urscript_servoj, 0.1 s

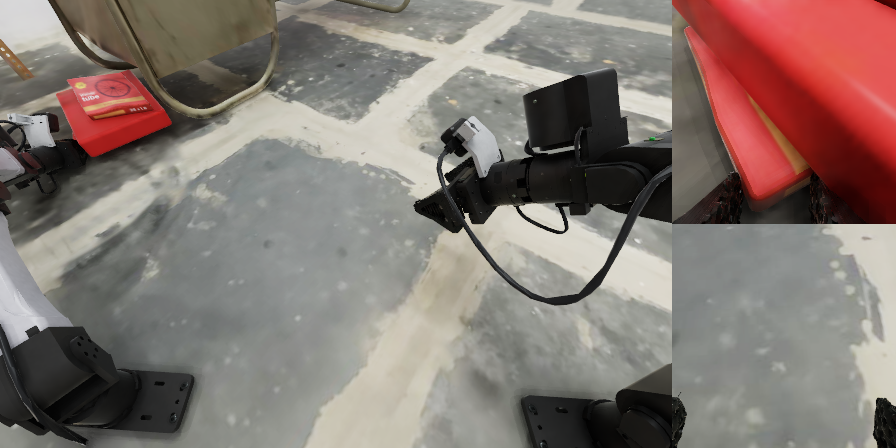R joints 24 76 43 -12 -20 -17, 304 -131 127, 47 58 -67, 76 -65 -2, 94. L joints 45 158 120 9 35 17, 548 746 13, 91 10 -40, 12 -99 1, 35. Camera -17 7 462, 60 6 -80, 6 -100 -3
servoj([0.4270, 1.3206, 0.7435, -0.2018, -0.3459, -0.2943]) # right
rq_move(1) # right
servoj([0.7885, 2.7580, 2.0973, 0.1577, 0.6041, 0.2939]) # left
rq_move(160) # left

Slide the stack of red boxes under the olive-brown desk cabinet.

rq_move(0) # right
servoj([0.7623, 2.8480, 2.2757, 0.0792, 0.6157, 0.2900]) # left
